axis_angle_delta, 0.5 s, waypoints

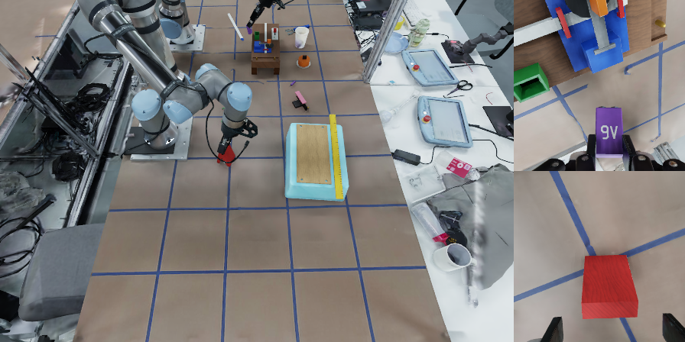R 310 -495 121, -24 9 -97, -36 -93 0, 88. L 406 190 200, -58 -14 -80, -24 -91 34, 26. Camera 434 -1117 997, 0 49 -87, 100 -1 -1

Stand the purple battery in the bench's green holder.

right position: 0.0 0.0 0.0; rotation: 0.31 0.47 -0.83 0.1; gripper: 8.7
left position: 4.6 5.2 -2.9; rotation: 0.75 0.59 0.31 30.0; gripper: 0.0
